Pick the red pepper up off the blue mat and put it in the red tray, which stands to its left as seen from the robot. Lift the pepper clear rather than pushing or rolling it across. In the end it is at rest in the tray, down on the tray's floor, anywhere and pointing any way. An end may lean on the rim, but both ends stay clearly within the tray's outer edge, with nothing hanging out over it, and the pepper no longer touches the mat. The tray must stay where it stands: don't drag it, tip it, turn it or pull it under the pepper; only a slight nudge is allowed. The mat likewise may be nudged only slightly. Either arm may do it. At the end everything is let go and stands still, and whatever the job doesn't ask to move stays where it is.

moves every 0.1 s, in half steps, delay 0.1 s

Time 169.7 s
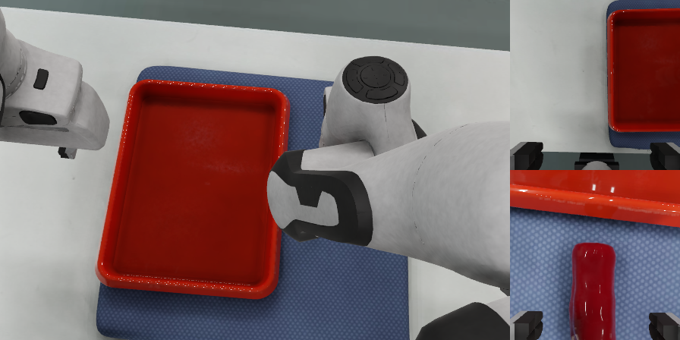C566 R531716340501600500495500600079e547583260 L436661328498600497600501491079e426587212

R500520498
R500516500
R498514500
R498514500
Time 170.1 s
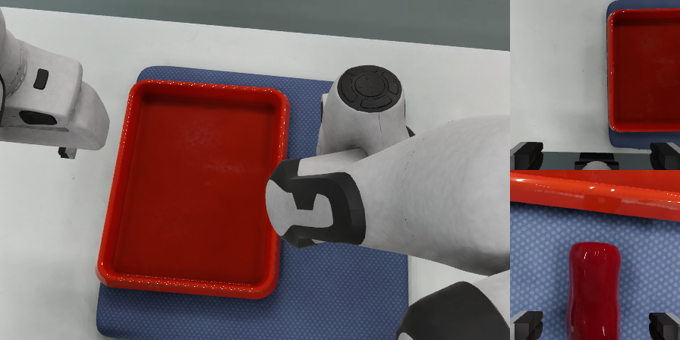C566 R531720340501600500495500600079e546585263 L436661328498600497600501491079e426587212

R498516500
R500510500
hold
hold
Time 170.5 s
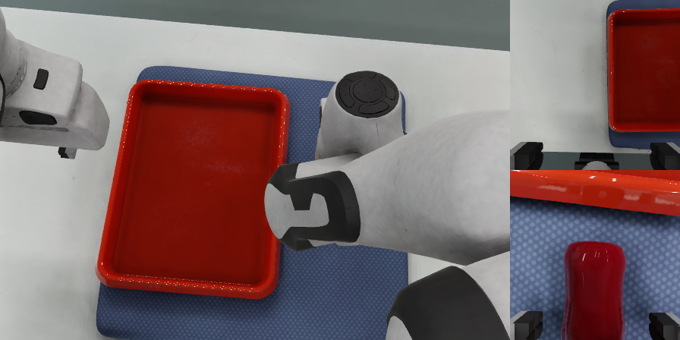C566 R531722340501600500495500600079e546585265 L436661328498600497600501491079e426587212

hold
hold
R500500500500500502495
R500500500500500502495
R500500500500500500494
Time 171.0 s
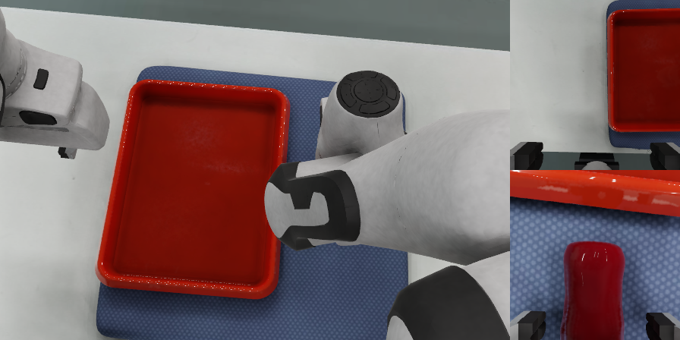C566 R531722340500600500495500600069e546585265 L436661328498600497600501491079e426587212

R500500498500500500494
R500500498500500500494
R500500500500500500494
R500500500500500500494
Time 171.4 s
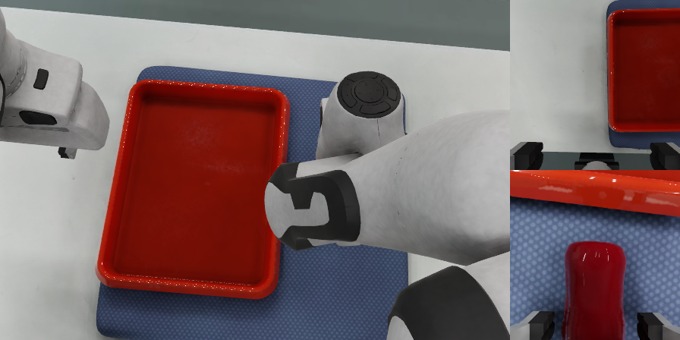C566 R531722340500600500495500600053e546585265 L436661328498600497600501491079e426587212

R500500500500500500494
R500500500500500500494
R500500500500500500494
R500500500500500500494
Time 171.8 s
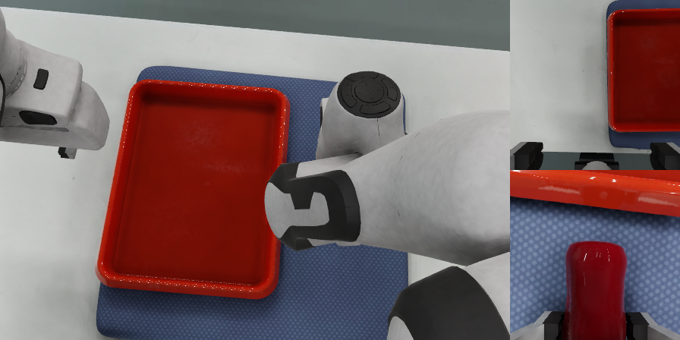C566 R531722340500600500495500600042e546585265 L436661328498600497600501491079e426587212

R500500500500500500494
R500500500500500500494
R500500500500500500494
R500500500500500500495
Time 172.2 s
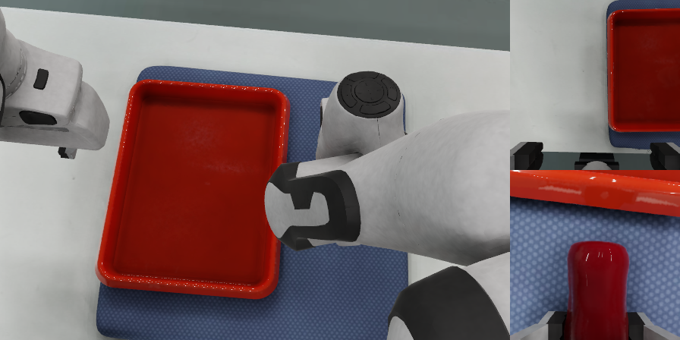C566 R531722340500600500495500600039e546585264 L436661328498600497600501491079e426587212

R500500500500500500495
R498468500500500500507
R498436500
R474400501
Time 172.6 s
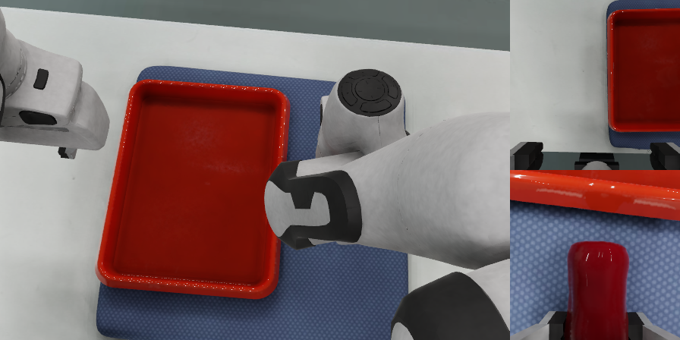C566 R531716341500600501495499600038e547584260 L436661328498600497600501491079e426587212

R454390502
R410424506
R388460510
R374504512
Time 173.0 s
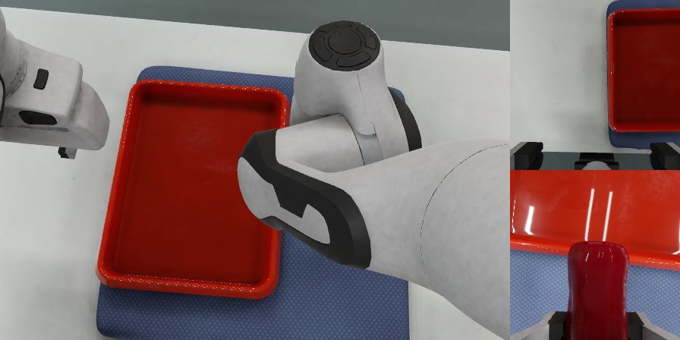C566 R514699341500600501495499600038e547581251 L436661328498600497600501491079e426587212

R377516516
R383532517
R383542515
R407558513
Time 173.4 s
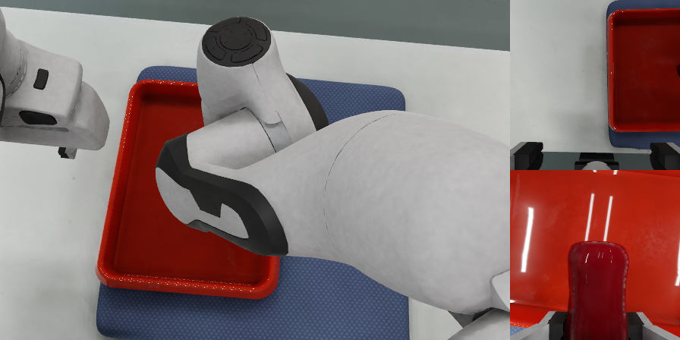C566 R489705343500600500495500600038e539585261 L436661328498600497600501491079e426587212

R431562512
R469552510
R483542507
R496520503
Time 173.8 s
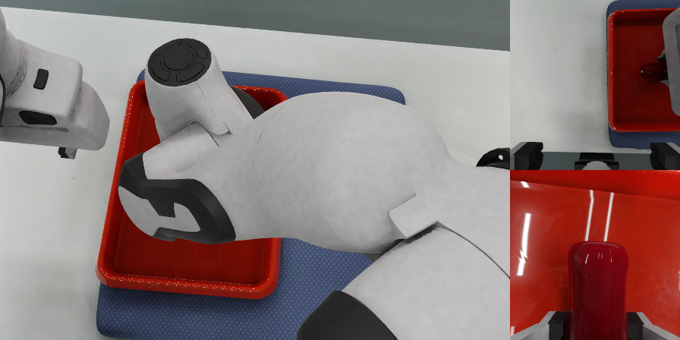C566 R479716345500600500495500600038e532590270 L436661328498600497600501491079e426587212

R498506502
hold
hold
hold
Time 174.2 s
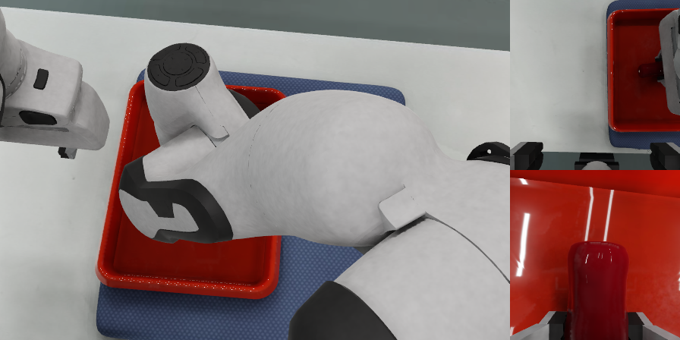C566 R479716345500600500495500600038e531591271 L436661328498600497600501491079e426587212

hold
R500506500
R502512500
R502518500
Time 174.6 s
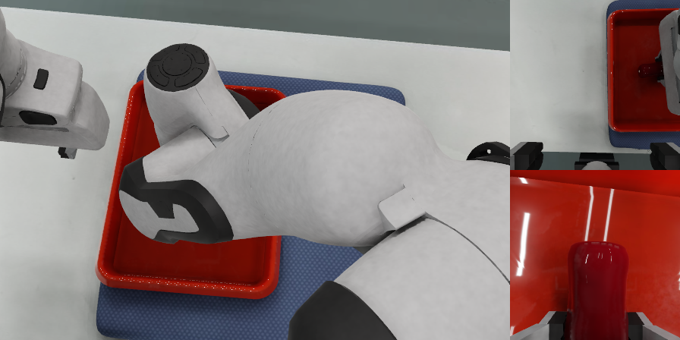C566 R479717345501600500495500600038e531591272 L436661328498600497600501491079e426587212

R500518502
R500516502
R500514502
R501510504
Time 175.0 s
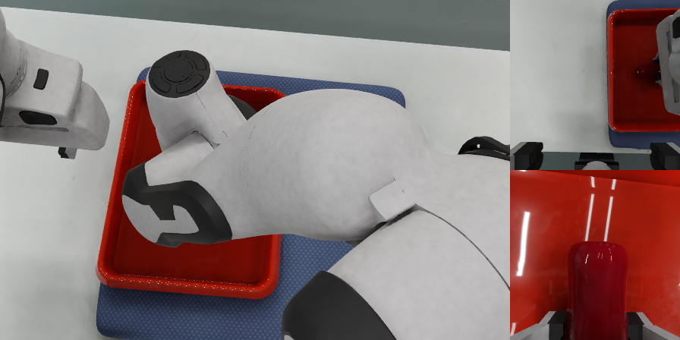C566 R479720345500600500495500600038e530592273 L436661328498600497600501491079e426587212

R501506504
hold
hold
hold
R500502502500500500540
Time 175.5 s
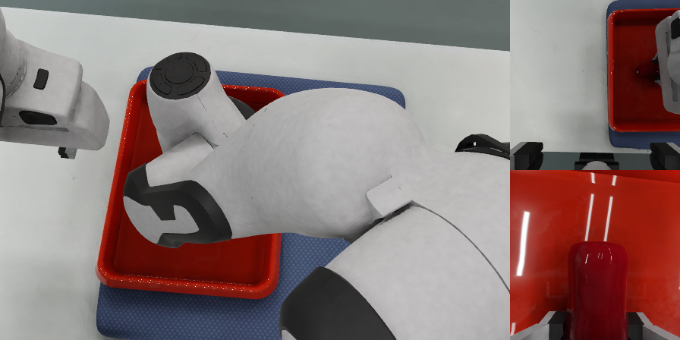C566 R479721345500600500495500600038e530593274 L436661328498600497600501491079e426587212

R500500500500500500540
R500500500500500500529
R500500500500500500507
hold
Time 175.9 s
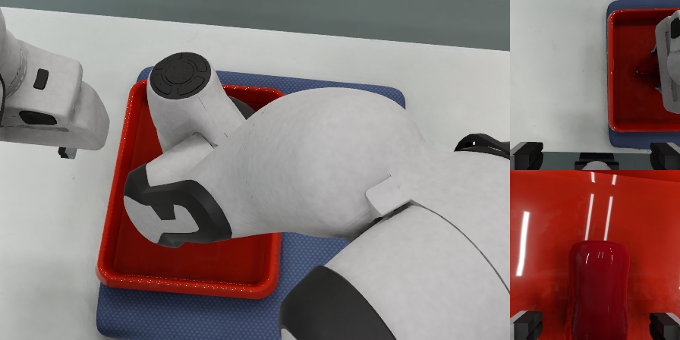C566 R479721345500600500495500600079e530593274 L436661328498600497600501491079e426587212

hold
hold
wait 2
R500468500
R500434500
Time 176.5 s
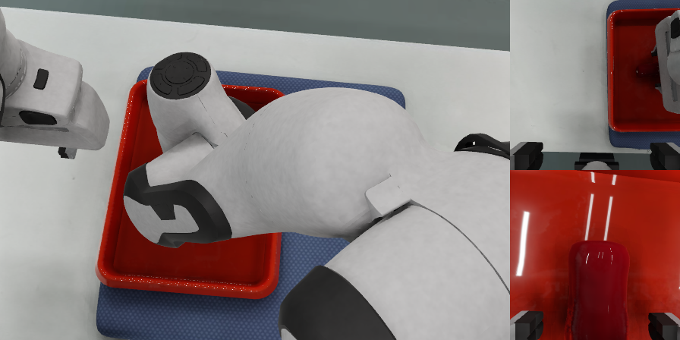C566 R479720345500600500495500600078e531591271 L436661328498600497600501491079e426587212

R502396498
R501386494
R501404496
R502420498
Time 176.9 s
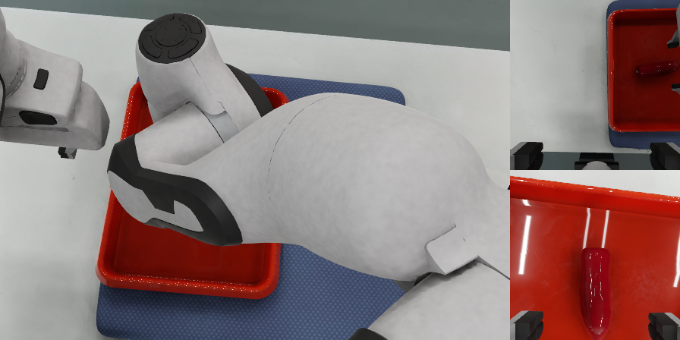C566 R479698345500600501495499600078e536586263 L436661328498600497600501491079e426587212

R500460498
R499488496
R499506496
hold
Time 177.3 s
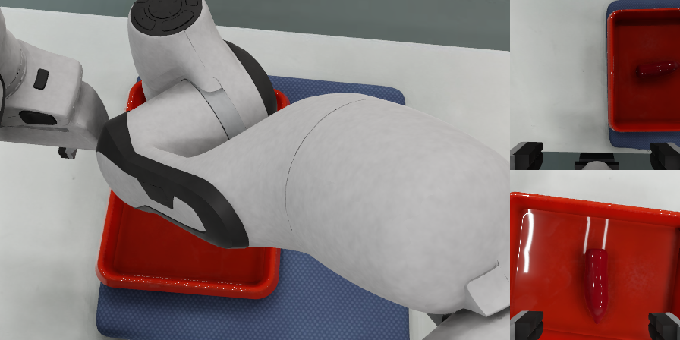C566 R480693345501600500495500600078e538584259 L436661328498600497600501491079e426587212

hold
hold
hold
hold
hold
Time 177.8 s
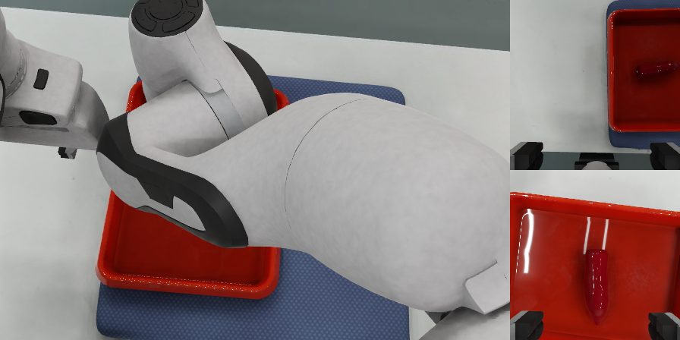C566 R479693345500600500495500600078e538584259 L436661328498600497600501491079e426587212

hold
hold
hold
hold
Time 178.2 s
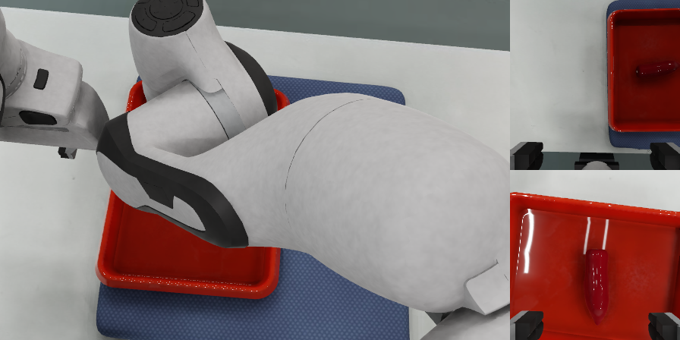C566 R480693345500600500495500600078e538584259 L436661328498600497600501491079e426587212

hold
hold
hold
hold
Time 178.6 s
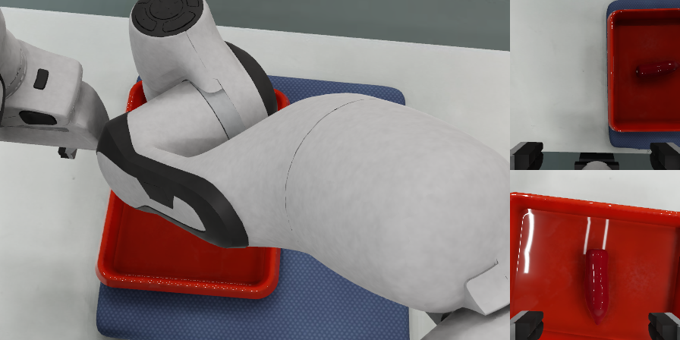C566 R479693345500600500495500600078e538584259 L436661328498600497600501491079e426587212

hold
hold
hold
hold
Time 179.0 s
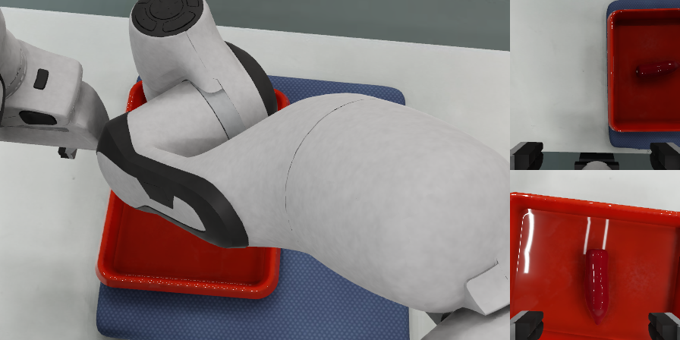C566 R480693345500600500495500600078e538584259 L436661328498600497600501491079e426587212

done
